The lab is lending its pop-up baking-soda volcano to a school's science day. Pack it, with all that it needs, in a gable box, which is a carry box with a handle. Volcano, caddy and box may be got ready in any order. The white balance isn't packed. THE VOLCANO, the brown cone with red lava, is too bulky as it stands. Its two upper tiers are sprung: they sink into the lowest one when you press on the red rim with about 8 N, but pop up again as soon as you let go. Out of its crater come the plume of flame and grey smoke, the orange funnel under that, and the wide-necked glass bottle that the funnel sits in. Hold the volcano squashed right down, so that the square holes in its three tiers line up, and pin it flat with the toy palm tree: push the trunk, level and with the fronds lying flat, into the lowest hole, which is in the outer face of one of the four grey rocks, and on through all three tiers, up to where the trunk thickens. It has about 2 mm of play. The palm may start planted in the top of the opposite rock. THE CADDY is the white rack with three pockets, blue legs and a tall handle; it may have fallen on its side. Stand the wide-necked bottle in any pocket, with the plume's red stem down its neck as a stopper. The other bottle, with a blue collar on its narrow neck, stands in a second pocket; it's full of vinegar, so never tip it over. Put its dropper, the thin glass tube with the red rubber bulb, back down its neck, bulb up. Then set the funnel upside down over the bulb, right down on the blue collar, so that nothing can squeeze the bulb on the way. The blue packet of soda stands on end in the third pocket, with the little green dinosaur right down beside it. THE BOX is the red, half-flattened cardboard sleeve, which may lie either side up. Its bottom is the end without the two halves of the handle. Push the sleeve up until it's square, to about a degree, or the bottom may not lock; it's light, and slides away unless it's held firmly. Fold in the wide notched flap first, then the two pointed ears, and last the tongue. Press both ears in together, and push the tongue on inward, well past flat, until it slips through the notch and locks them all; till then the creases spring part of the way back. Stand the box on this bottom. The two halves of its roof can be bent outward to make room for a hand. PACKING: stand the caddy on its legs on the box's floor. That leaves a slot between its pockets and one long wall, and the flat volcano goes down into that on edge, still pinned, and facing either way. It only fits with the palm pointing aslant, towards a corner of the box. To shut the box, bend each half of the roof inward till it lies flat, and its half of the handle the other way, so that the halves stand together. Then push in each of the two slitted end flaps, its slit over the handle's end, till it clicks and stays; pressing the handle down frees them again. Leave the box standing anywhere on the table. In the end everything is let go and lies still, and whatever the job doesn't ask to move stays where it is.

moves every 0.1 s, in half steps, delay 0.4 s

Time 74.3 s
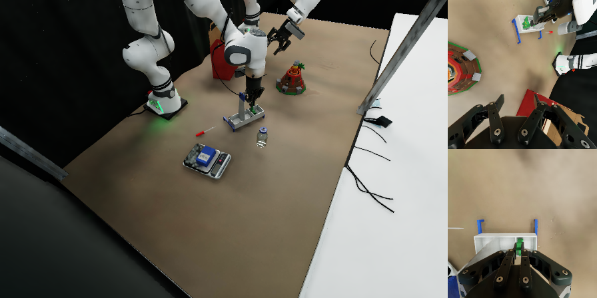C552 R533669456500600500587500549013e445525467 L562635532439579491423439485075e583541652

L555508489511472475500
L555506487512474477500
L553508487515476481500
L553510487515476482500
L555510487515476482500
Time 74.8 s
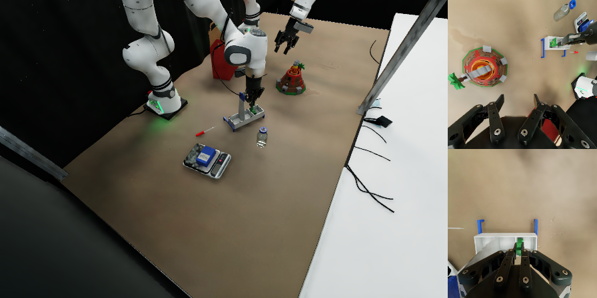C552 R533669456500600500587500549013e445525467 L579637529465592484418461458075e578538652

L529504491509486489500
L525504492510488491500
L532504494509484489500
L535504491511484488500
L515504493506492494500
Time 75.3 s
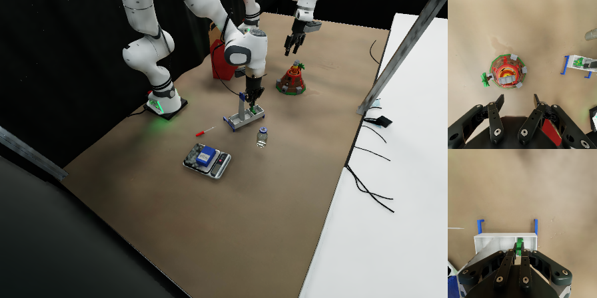C552 R533669456500600500587500549013e445525467 L592639526483598489424480438075e576542648

L513502496504494494500
L516502497504492494500
L516502497506492494500
L513504494504494494500
L507504496503496495500
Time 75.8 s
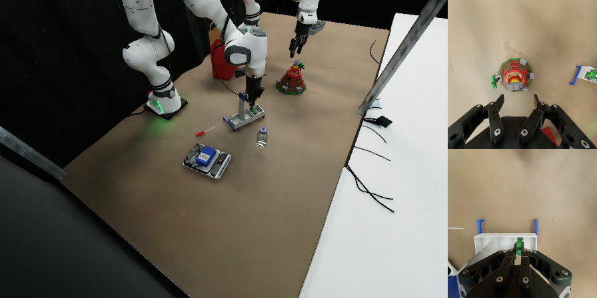C552 R533669456500600500587500549013e445525467 L599640525493600495431492428075e575547643

L510502499503496497500
L512502498505494496500
L513502496505494496500
L505504496
hold
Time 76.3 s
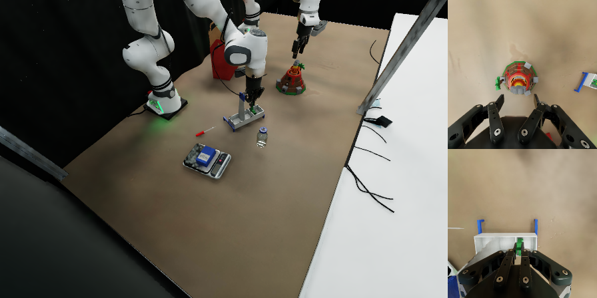C552 R533669456500600500587500549013e445525467 L602640524498600498435497424075e574549641

hold
hold
R500500500500498500514 L496520501500504500500
R500500500500498500513 L495538504499508498500
R500500500500500500513 L496544501
